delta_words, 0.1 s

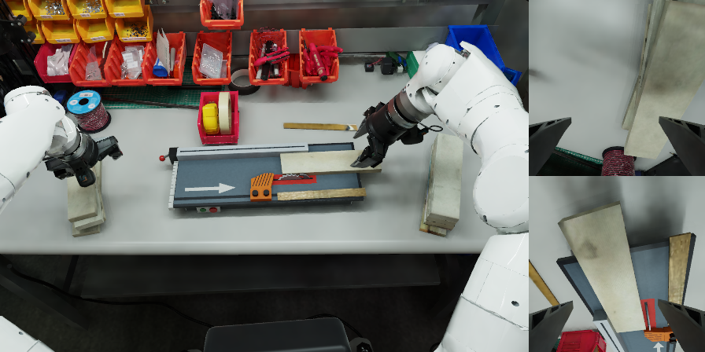R 179 753 597, -44 89 13, -20 4 -98, 80. L -426 757 575, -10 92 37, -91 6 -40, 81. Camera 874, -3 82 57, 100 4 0

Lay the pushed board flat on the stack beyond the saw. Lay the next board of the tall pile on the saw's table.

R left 13 down 2 away 5 tipaway 1 ccw 5 open 1 L left 26 up 1 near 3 cw 3 tipleft 2 close 1
